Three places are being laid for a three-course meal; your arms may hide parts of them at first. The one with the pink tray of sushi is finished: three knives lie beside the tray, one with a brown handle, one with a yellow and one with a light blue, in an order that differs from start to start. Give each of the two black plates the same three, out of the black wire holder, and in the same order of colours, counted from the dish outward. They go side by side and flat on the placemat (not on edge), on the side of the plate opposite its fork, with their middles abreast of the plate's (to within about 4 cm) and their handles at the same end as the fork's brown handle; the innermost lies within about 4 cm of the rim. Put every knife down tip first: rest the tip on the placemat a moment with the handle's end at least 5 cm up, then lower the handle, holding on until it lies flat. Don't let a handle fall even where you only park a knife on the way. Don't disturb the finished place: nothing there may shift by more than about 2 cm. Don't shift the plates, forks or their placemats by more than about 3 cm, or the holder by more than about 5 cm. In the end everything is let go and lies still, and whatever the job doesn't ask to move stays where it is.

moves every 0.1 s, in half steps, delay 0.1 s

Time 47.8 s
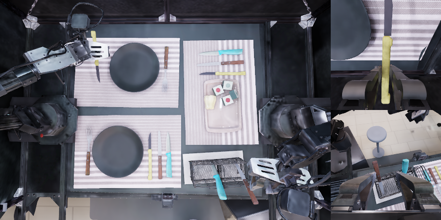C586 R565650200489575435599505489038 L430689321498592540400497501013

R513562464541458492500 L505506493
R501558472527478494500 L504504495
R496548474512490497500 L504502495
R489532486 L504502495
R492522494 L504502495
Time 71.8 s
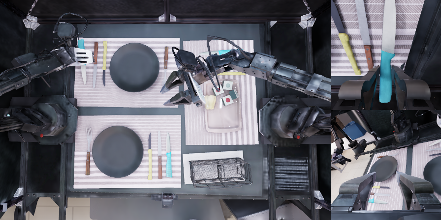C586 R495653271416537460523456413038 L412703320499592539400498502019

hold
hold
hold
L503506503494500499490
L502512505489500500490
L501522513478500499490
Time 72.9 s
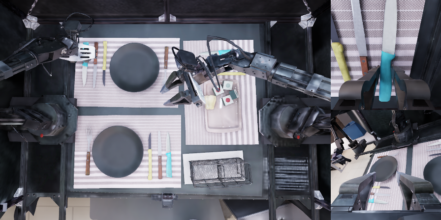C586 R495653271416537460523456413038 L412712320498599512400497503019

L506508516488498497490
L504504515493498497490
L503500512498500499514
L502500510500500500510
L502498510501500498508
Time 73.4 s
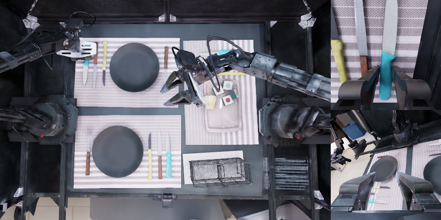C586 R495653271416537460523456413038 L412713322498600506400498502027

L503500508
L502500510
L501500507
L501496507
L501494507
L503480508503500499500
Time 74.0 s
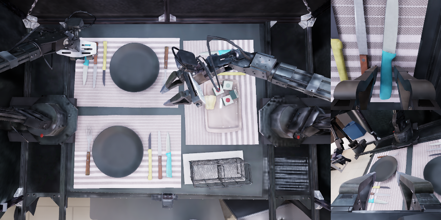C586 R495653271416537460523456413038 L412713322498600506400498502027

L503466508
L503436508508500497500
L503412508511500496500
L503388499522502490500
L502372490531504483500
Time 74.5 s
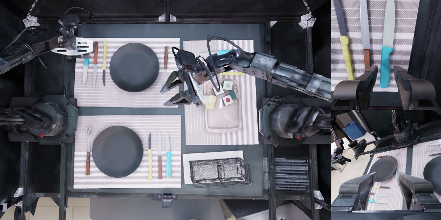C586 R495653271416537460523456413038 L412701322500599510400500501027

L496372463540506478500
L491382441543508477500
L487406429541512476500
L487424425538512477500
L491458446526508485500
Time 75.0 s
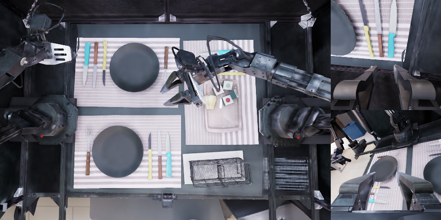C586 R495653271416537460523456413038 L410676310519589541402517509027

L496482468514506493500
L499496487505504498500
L500502496
hold
hold
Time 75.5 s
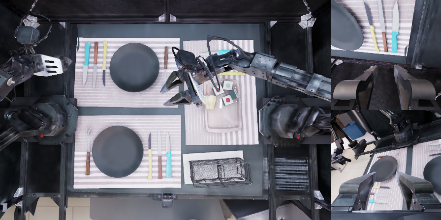C586 R495653271416537460523456413038 L409673306523586546403520513027

hold
hold
hold
hold
hold
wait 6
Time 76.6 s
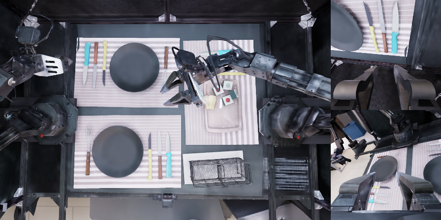C586 R495653271416537460523456413038 L409674306523586546403519513027

hold
hold
hold
hold
hold
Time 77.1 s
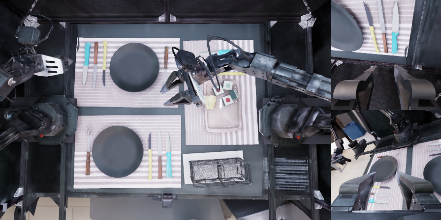C586 R495653271416537460523456413038 L409674306523586546403519513027

done
